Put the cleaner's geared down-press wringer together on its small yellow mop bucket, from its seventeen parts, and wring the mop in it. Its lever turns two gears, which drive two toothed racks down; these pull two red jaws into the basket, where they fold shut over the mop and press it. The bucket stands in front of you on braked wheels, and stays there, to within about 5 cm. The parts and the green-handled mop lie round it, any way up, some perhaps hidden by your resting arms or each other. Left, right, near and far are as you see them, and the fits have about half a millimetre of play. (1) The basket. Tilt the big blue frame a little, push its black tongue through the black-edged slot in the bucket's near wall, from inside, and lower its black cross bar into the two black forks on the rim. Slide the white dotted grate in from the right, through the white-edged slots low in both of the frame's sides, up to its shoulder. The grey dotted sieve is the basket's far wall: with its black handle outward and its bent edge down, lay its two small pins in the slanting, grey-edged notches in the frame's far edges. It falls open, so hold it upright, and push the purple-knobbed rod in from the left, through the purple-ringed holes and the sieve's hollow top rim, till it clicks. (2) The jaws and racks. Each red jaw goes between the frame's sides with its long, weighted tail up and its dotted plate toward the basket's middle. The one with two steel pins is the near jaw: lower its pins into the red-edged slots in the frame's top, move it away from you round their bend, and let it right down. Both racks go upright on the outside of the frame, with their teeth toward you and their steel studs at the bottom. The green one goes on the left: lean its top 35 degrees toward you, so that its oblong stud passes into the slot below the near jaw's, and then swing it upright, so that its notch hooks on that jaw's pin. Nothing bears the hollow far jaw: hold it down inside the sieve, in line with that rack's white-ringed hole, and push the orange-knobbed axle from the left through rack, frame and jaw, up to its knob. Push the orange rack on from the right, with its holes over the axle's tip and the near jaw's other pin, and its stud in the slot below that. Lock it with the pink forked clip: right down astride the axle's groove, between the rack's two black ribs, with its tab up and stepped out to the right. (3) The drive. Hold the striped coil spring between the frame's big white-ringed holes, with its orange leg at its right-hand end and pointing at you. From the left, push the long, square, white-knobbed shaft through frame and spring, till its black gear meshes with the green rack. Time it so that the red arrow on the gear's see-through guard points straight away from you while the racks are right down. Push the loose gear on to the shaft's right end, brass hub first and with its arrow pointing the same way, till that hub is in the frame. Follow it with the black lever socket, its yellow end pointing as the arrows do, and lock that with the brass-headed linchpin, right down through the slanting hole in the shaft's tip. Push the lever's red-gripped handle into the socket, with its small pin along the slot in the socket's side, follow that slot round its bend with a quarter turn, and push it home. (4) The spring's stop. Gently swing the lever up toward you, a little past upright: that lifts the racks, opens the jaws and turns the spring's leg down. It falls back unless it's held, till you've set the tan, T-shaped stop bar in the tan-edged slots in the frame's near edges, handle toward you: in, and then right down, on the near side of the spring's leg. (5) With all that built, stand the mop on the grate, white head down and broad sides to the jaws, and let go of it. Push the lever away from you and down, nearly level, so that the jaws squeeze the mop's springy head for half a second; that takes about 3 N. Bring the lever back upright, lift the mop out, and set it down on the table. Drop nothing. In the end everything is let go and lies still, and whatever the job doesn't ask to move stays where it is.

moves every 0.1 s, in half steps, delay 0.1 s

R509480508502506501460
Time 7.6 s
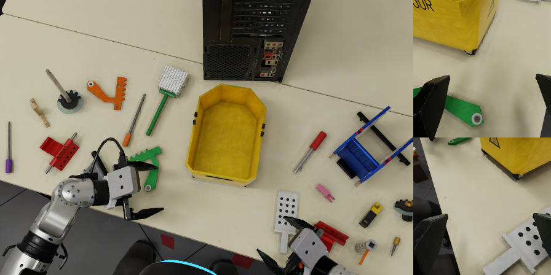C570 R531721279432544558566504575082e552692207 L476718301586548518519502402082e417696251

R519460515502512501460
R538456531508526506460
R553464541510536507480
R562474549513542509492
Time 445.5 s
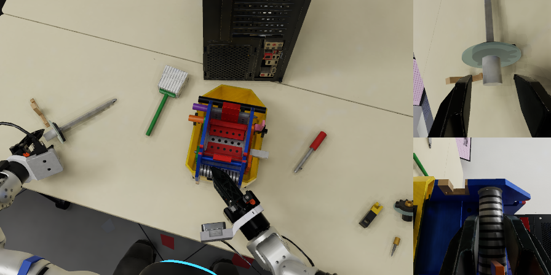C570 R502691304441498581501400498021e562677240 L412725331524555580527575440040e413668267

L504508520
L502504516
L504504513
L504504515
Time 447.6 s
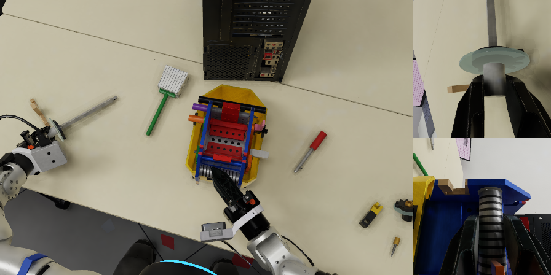C570 R502691304441498581501400498021e562677240 L413724336524554581528576441018e414670269

L551436490515524494490
L573450486523536493490
L577456486525540493490
L575460485527540494490
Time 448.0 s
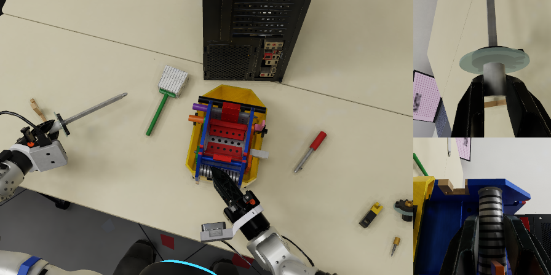C570 R502691304441498581501400498021e562677240 L421714335536545582522581446018e413663267

L572460484527538494490
L569462480530538496490
L568462476530538496490
L563462472530538496490
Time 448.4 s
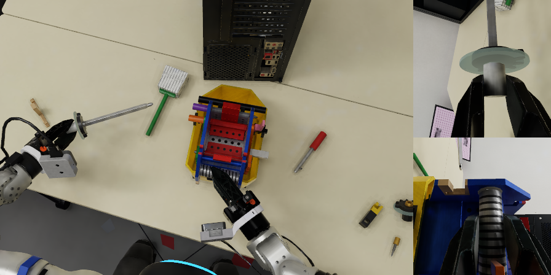C570 R502691304441498581501400498021e562677240 L433707332555529578514589457018e413663267

L559462467530538496490
L552462462532538497490
L547464460533536499490
L539466456534534501490
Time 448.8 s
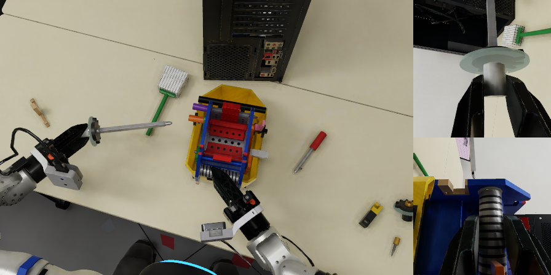C570 R502691304441498581501400498021e562677240 L442699327572513568508596473018e413663267

L532468453534534503490
L522472454535530505490
L515480458531526506490
L510486464525520507490
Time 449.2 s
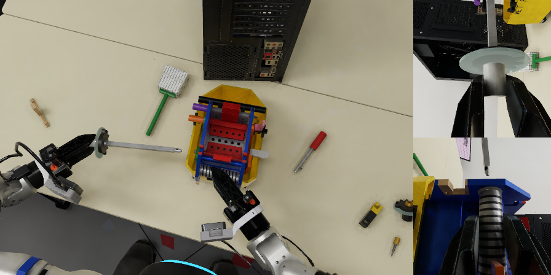C570 R502691304441498581501400498021e562677240 L448694319584500555505600493018e413662267

L513490473516512506490
L516494483509506504490
L518498489
L516498491502504501490
